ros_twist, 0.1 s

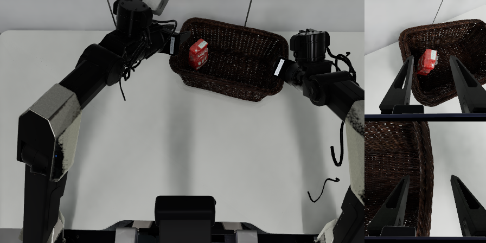R 456 -255 98, 65 3 -76, -23 -94 -24, 55. L 498 23 193, 65 -58 -48, -55 -80 23, 50. Camera 1 -8 817, 39 2 -92, 2 -100 -2

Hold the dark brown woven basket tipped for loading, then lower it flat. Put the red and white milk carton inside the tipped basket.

right_twist: {linear: {x: -0.027, y: -0.013, z: 0.076}, angular: {x: 0.00, y: 0.00, z: 0.00}}
right_gripper: {position: 0.056}
left_twist: {linear: {x: -0.025, y: 0.042, z: 0.048}, angular: {x: 0.00, y: 0.00, z: 0.00}}
left_gripper: {position: 0.051}
